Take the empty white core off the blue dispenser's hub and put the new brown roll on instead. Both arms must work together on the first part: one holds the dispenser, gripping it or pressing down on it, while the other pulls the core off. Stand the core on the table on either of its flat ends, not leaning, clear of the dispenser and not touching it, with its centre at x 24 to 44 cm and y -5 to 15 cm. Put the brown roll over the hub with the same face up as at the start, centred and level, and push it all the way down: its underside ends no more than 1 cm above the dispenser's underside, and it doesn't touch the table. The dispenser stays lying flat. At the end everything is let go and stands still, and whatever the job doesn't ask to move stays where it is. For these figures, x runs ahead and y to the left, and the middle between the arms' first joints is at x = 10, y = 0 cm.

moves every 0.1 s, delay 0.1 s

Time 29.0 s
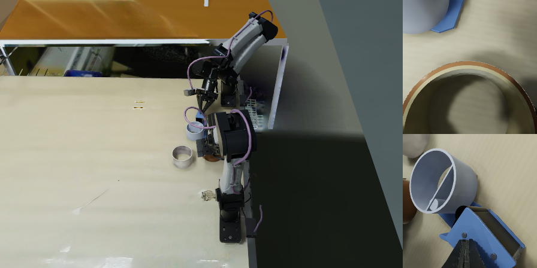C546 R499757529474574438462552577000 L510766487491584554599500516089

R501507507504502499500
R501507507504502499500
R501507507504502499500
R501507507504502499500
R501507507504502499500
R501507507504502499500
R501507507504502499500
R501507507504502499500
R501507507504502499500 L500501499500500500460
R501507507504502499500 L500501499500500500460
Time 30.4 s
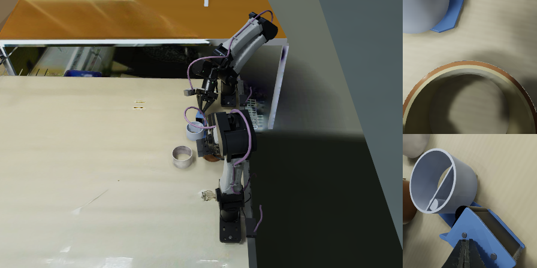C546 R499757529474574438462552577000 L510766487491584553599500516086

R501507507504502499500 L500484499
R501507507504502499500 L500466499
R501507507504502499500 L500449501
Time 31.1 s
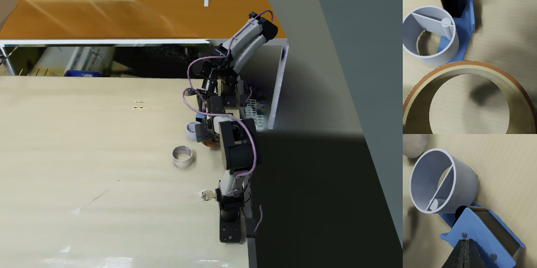C546 R499757529474574438462552577000 L507745493490581558599500517086

R501507507504502499500 L464495541508503501490
R501507507504502499500 L465496549511505502490
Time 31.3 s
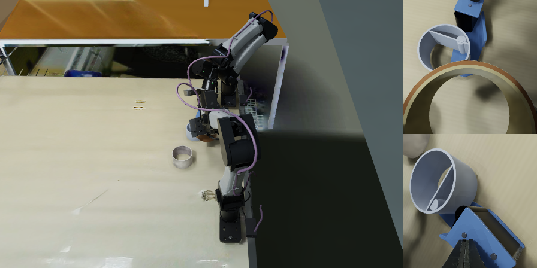C546 R499757529474574438462552577000 L501747497489582557598500519086

R501507507504502499500 L471494549514506503490
R501507507504502499500 L476493546516505504490
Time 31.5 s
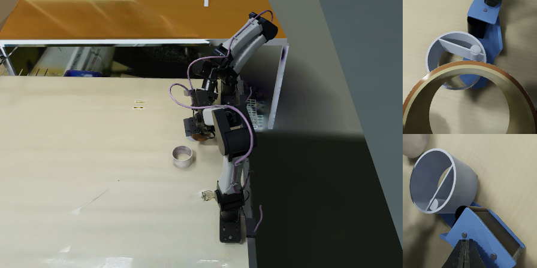C546 R499757529474574438462552577000 L496749503490580559598499518086

R501507507504502499500 L485497533514505503490
R501507507504502499500 L491499523512504503490
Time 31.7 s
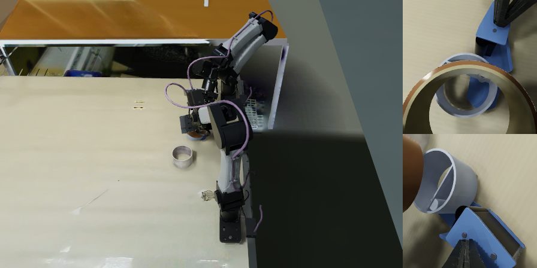C546 R499757529474574438462552577000 L493751507490578562599499517086

R501507507504502499500 L495494517510503502490
R501507507504502499500 L497492512508503502490
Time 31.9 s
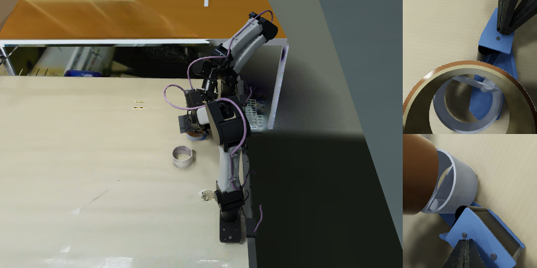C546 R499757529474574438462552577000 L492751510490575565599500516086

R501507507504502499500 L498494507506502501490
R501507507504502499500 L498496505505502501490
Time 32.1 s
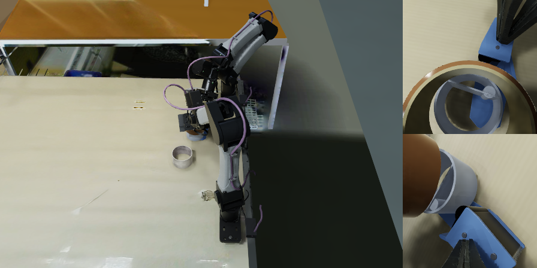C546 R499757529474574438462552577000 L492750510490574566599500515086

R501507507504502499500 L499497503504502501490
R501507507504502499500 L499498502503502501490
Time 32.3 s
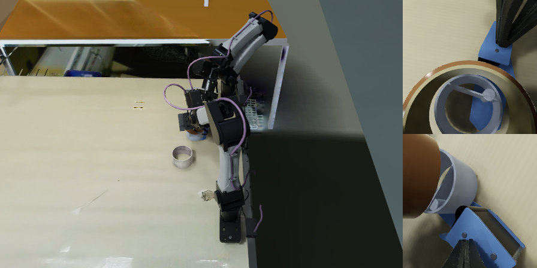C546 R499757529474574438462552577000 L492750511490573567599500515086

R501507507504502499500 L499499502
R501507507504502499500 L499498502
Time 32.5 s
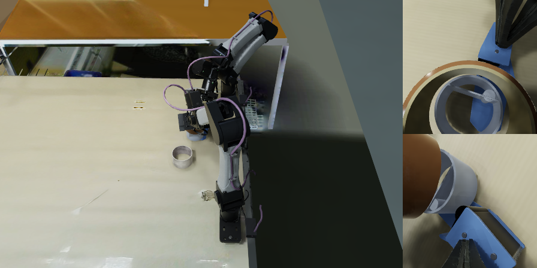C546 R499757529474574438462552577000 L492750511490573568599500514086

R501507507504502499500
R501507507504502499500
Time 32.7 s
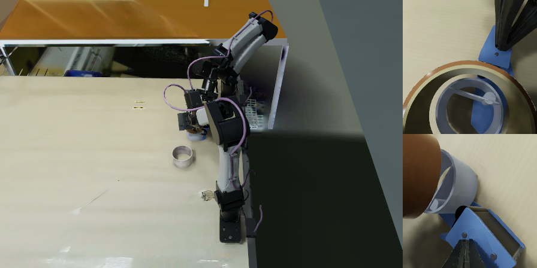C546 R499757529474574438462552577000 L492749512490572569599500514086

R501507507504502499500
R501507507504502499500
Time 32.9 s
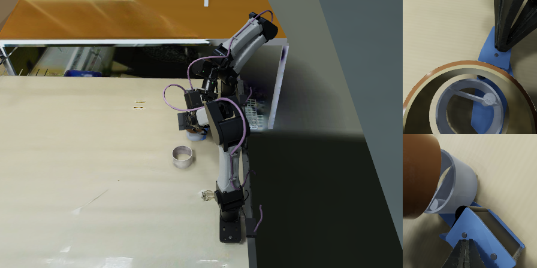C546 R499757529474574438462552577000 L492749511491572569599500513086

R501507507504502499500
R501507507504502499500 L500504498
R501507507504502499500 L500507496
R501507507504502499500 L500509497
R501507507504502499500 L500509499
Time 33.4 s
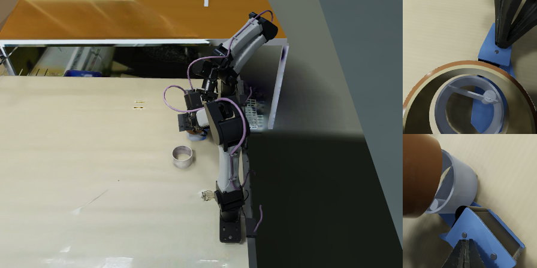C546 R499757529474574438462552577000 L492751510491572568599500514086

R501507507504502499500 L500507502
R501507507504502499500 L499506503500500500490
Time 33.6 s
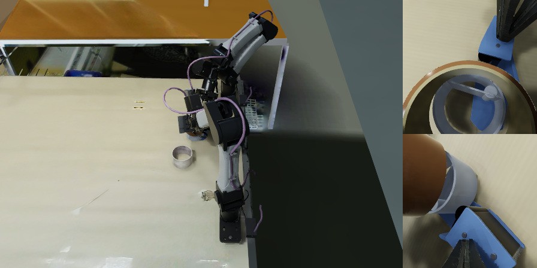C546 R499757529474574438462552577000 L492753510491573568599500514086

R501507507504502499500 L499505505498500500490
R501507507504502499500 L499504506496500499490
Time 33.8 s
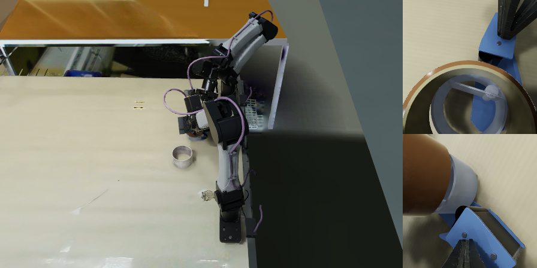C546 R499757529474574438462552577000 L492754510491573568599500514086

R501507507504502498500 L499506506492500499490
R501507507504502498500 L500508505489499499490
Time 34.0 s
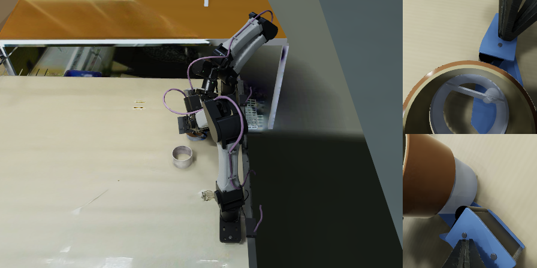C546 R499757529474574438462552577000 L491755512492574567599499513086

R501507507504502498500 L501511502488499499490
R502507507504502499500 L500513500487499499490
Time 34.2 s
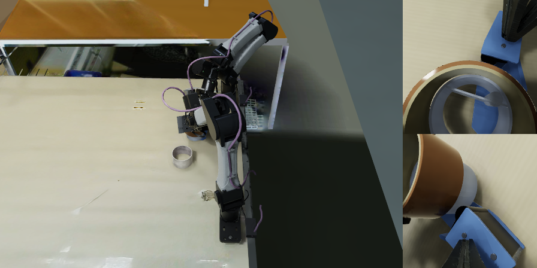C546 R498757529474573438462552577000 L491756513492577563599499514086

R502507507504502498500 L500515500488499499490
R502507507504502498500 L500515499490499500490
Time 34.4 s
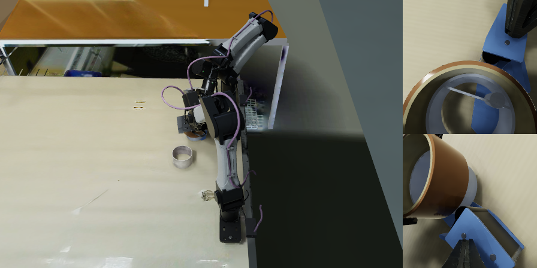C546 R498757529473573438462552577000 L491759513493580559599498514086

R502507507504502498500 L501513499492500501490
R503507506504502498500 L501509498494500501490
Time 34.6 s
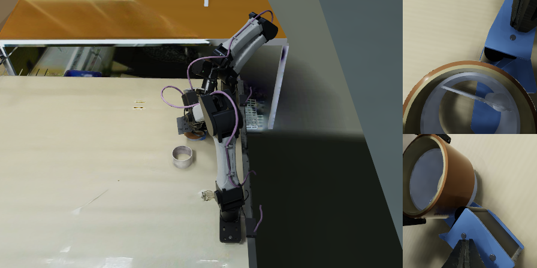C546 R498757529473573438462551577000 L491761513493582557599498514086

R503507506504501498500 L500508499495499501490
R503507506504501498500 L500508499496499501490
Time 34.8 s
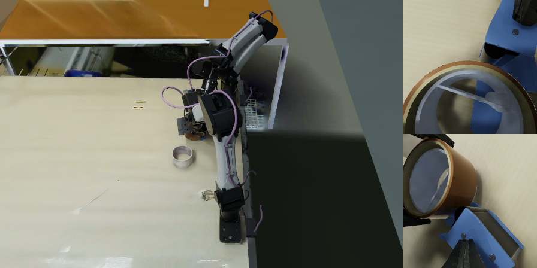C546 R498757529473573438462552577000 L491762513493582556599499514086

R502506506504501498500 L500509499496499501490
R502506506504501499500 L500510499497499501490
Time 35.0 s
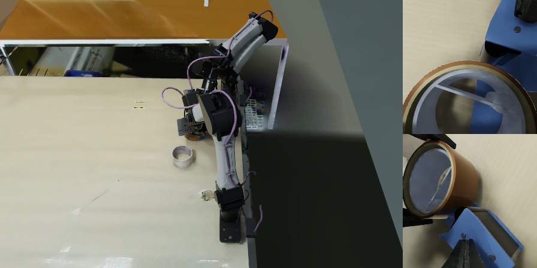C546 R498757529473573438462552577000 L491764513493583555599499514086

R502506506504501499500 L500507499
R502506505504501499500 L500504499
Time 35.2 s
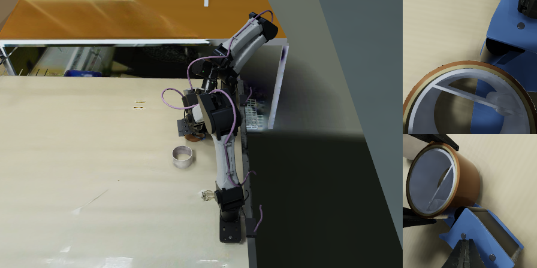C546 R498757529473573438462551577000 L491765513493583555599499514086

R502506505504501499500 L500503499
R502506505504501499500 L501503499
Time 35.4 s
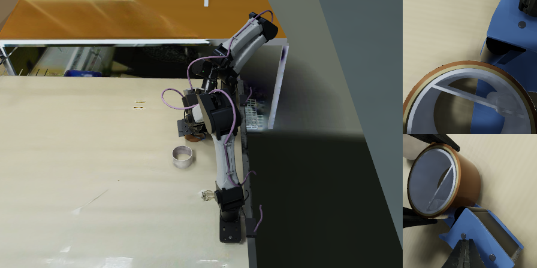C546 R498757529473573438462551577000 L491765513493583555599499514086

R502506506504502499500 L501503499
R502506506504502499500 L500503499
R501506506504502499500 L500503499
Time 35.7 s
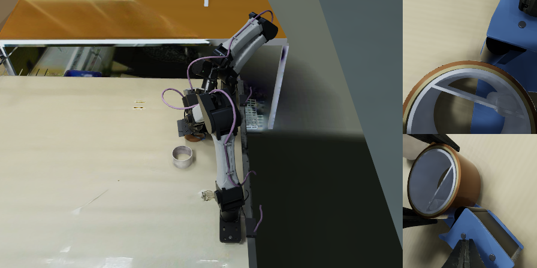C546 R498757529473573438463551577000 L491765513493583555599499514086

R501506506504502499500 L500502499
R502506506504501499500 L500502499
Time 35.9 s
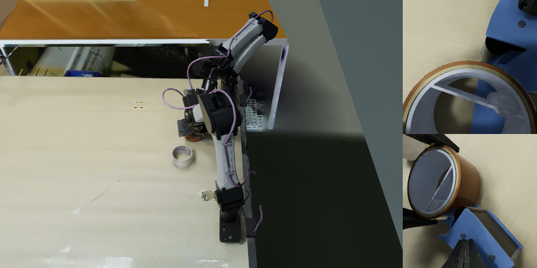C546 R498757529473574438463551577000 L491765513492583555599500514086

R502506506504501498500 L501502499
R502506506504501498500 L501502499
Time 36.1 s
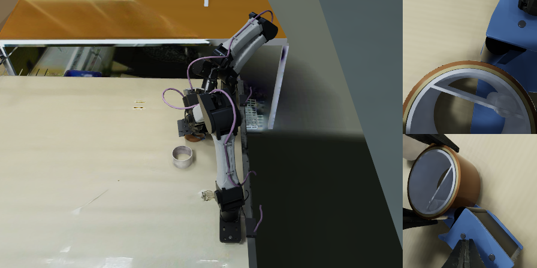C546 R498757529473574438463551577000 L491765513492583555599500514086

R502506505503501499500 L501502499
R502506505503501499500 L501502499
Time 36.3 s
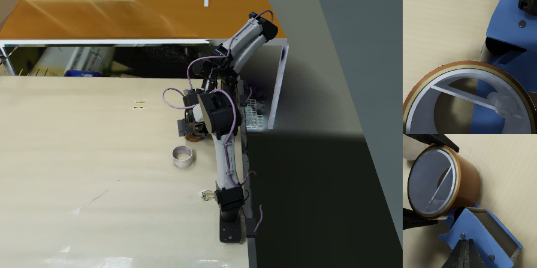C546 R498757529473574438463551577000 L491765513492584554599500514086

R502506505503501499500 L501501499
R503506505504501498500 L501501499
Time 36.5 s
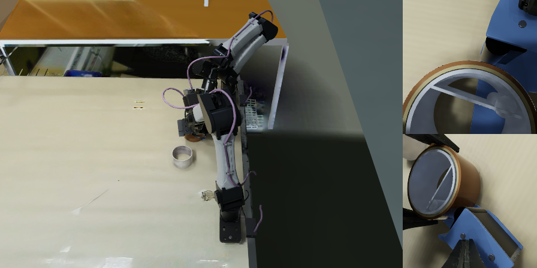C546 R498757529473574438463551577000 L491765513492584554599500514086

R503507506504501498500 L501501499499500499514
R503507506504501498500 L500500499
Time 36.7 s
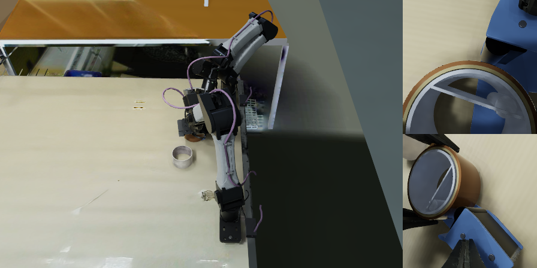C546 R498757529473574438463551577000 L491765513492584554599500514086

R502502503504501498500 L501494494
R500498500504501499500 L501484491
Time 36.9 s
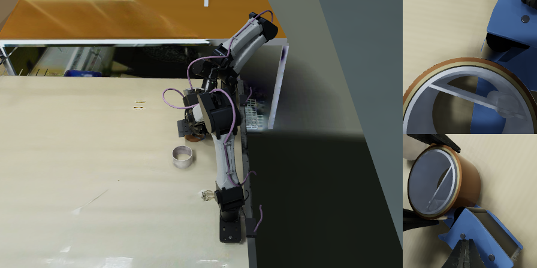C546 R498757529473574438463551577000 L491766512493585552599500514089

R500487502503501499500 L501466487
R501476504503501499500 L502450483504500501500
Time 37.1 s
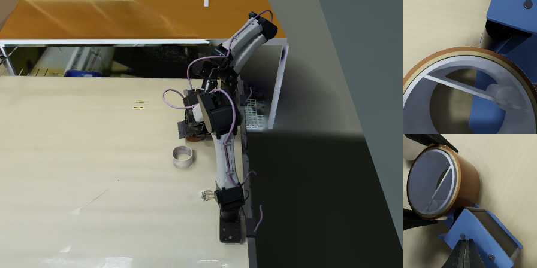C546 R498757530473575440463549579000 L492766511493586550599499514089

R505460510 L503439481504501501500
R508443510497498500500 L503440478
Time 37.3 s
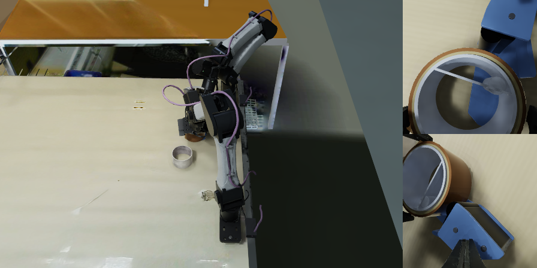C546 R499757534473580447468545584000 L492756509492584553599500514089

R506437505493496503500 L502454479
R508442499492493503500 L501462483
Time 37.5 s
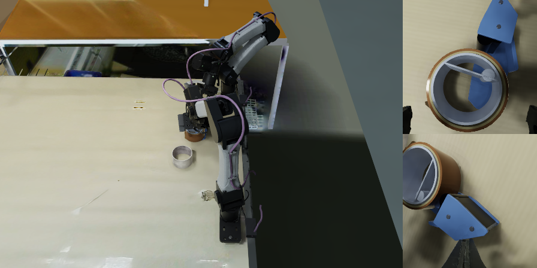C546 R499751537471581449471543585000 L493751507492584553599500515089

R510460492491491502500 L501474489
R507470487490491502500 L501481493
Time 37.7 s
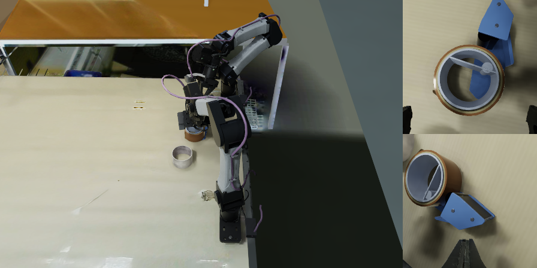C546 R500746540472583451472541587000 L493746504492586551599500515089

R502473483489492504500 L500485497503501501500
R498471480487493506500 L499484500504501501500
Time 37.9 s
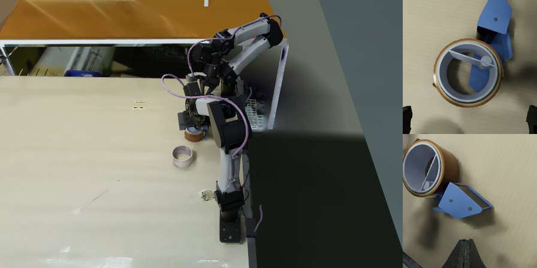C546 R502747541475584452472541587000 L493747503493587550599500515089

R495469479487493507500 L498483502505501501500
R494469478486493508500 L498483502505501501500
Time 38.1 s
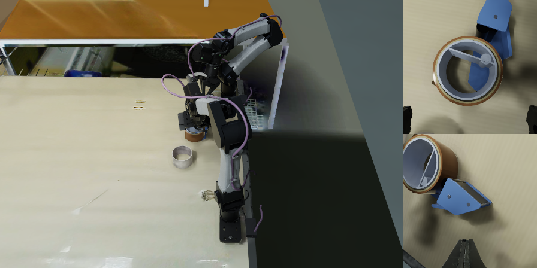C546 R502746541476584452472542587000 L493747502493587550599500515089

R494471480487494508500 L498484503505501501500
R496479484490495506500 L499488503504501501500
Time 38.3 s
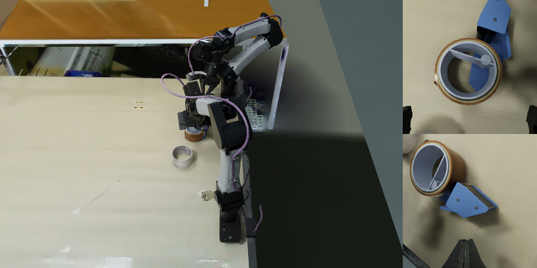C546 R501742539473581447468545584000 L493744503492585552599500515089

R498487489493497503500 L500494502
R499494493496498501500 L500499501
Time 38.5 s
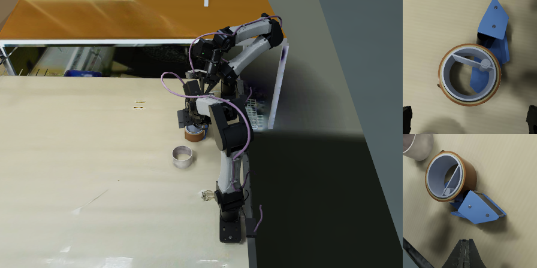C546 R501740537472578443466547581000 L493743503492584553599500514089

R500497496
hold
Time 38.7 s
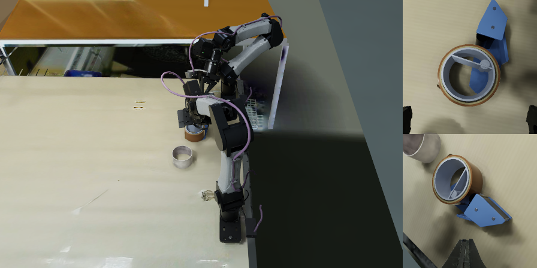C546 R500739536473576442465549580000 L493743503493584553599500514089

hold
hold
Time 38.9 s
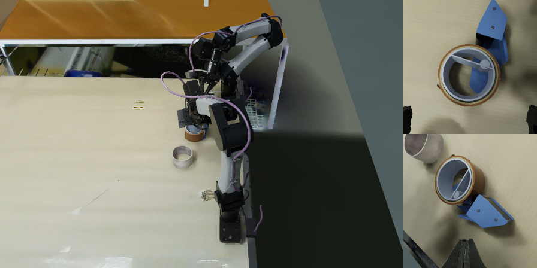C546 R501739536473576441464549580000 L493743503493584553599500514089

hold
hold
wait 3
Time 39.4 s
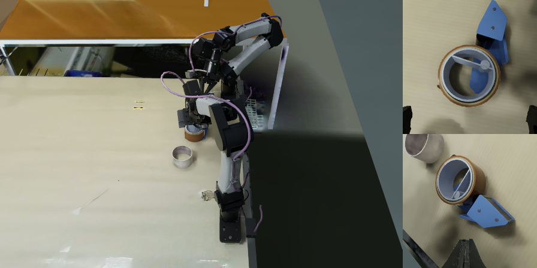C546 R501739536473576441464549580000 L493742503493584554599500514089

hold
hold
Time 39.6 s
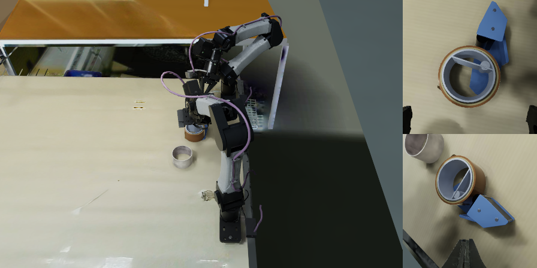C546 R501739536473576441465549580000 L493742503492584554599500514089

hold
hold
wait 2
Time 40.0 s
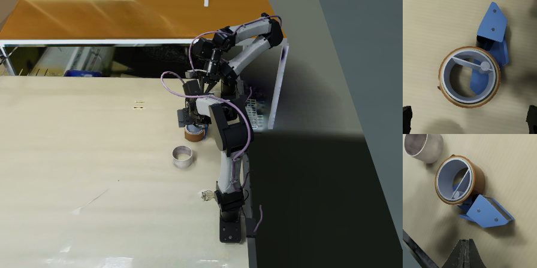C546 R500739536473576441465549580000 L493742503492584554599500514089

hold
hold
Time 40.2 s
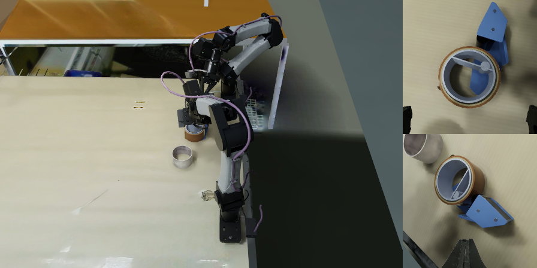C546 R500739536473576441465549580000 L493742503492584554599500514089

done
